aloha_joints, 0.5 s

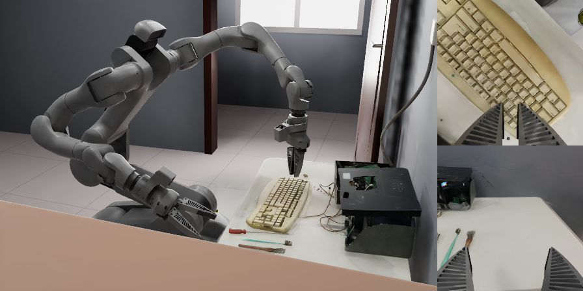R joints -115 3 31 -154 19 -26 18, 344 -358 133, 90 0 -43, 0 -100 0, 119. L joints -66 45 139 -99 -14 -2 -59, 495 232 87, 0 0 -100, -72 69 0, 21. Base. Camera 790 -1495 831, -32 89 -34, 94 34 0
[-1.151, 0.786, 2.432, -1.725, -0.252, -0.037, -1.023, 0.17, -2.009, 0.061, 0.549, -2.689, 0.334, -0.454, 0.320, 0.99, 0.000, 0.000, 0.000]

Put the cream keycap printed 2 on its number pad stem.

[-1.170, 0.969, 2.501, -1.545, -0.289, -0.026, -1.055, 0.19, -2.009, 0.061, 0.549, -2.689, 0.334, -0.454, 0.320, 0.99, 0.000, 0.000, 0.000]
